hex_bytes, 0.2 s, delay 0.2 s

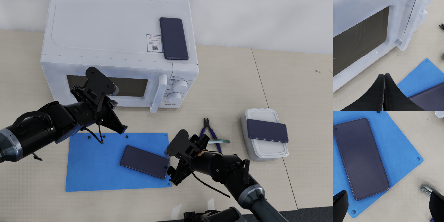R 190 749 219, -29 89 34, 58 -12 81, 90. L -11 645 319, 44 71 56, 78 0 -62, 0. Camera 867, 19 88 43, 98 -21 0

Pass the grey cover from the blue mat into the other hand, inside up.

8027D483B8687B478D1C37A88367CE7977E285BFFF
